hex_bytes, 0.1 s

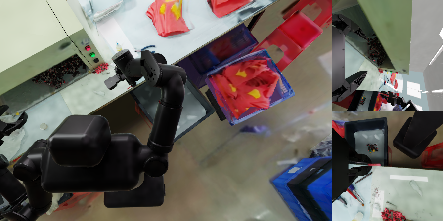R -191 1068 417, 1 100 0, -60 1 80, 7. L -717 921 242, 32 29 90, 94 1 -34, 94. Camera 1117, 0 97 24, 100 0 0

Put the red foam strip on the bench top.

8238C977B808800767FFF800800800800800800000
